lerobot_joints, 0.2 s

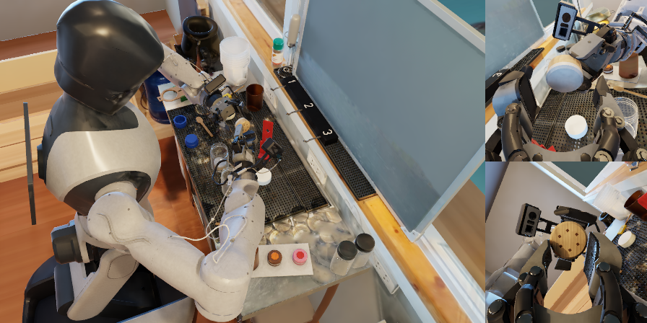R joints 26 -34 -43 -120 45 -40 -18, 388 -14 237, 33 91 25, 55 3 -84, 39. L joints -7 -27 19 -117 32 -10 32, 387 21 236, 26 -96 13, -92 -28 -28, 65. Camera 106 -749 1082, 22 58 -78, 93 -36 0
{"right_j1.pos": 25.6, "right_j2.pos": -34.2, "right_j3.pos": -43.2, "right_j4.pos": -120.1, "right_j5.pos": 44.9, "right_j6.pos": -40.5, "right_j7.pos": -18.1, "right_grip.pos": 33, "left_j1.pos": -7.3, "left_j2.pos": -27.2, "left_j3.pos": 19.1, "left_j4.pos": -117.1, "left_j5.pos": 31.8, "left_j6.pos": -9.7, "left_j7.pos": 32.0, "left_grip.pos": 54}

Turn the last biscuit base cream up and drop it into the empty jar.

{"right_j1.pos": 25.6, "right_j2.pos": -34.2, "right_j3.pos": -43.2, "right_j4.pos": -120.1, "right_j5.pos": 44.9, "right_j6.pos": -40.5, "right_j7.pos": -18.1, "right_grip.pos": 0, "left_j1.pos": -7.4, "left_j2.pos": -28.1, "left_j3.pos": 18.8, "left_j4.pos": -116.8, "left_j5.pos": 31.2, "left_j6.pos": -9.3, "left_j7.pos": 31.6, "left_grip.pos": 55}
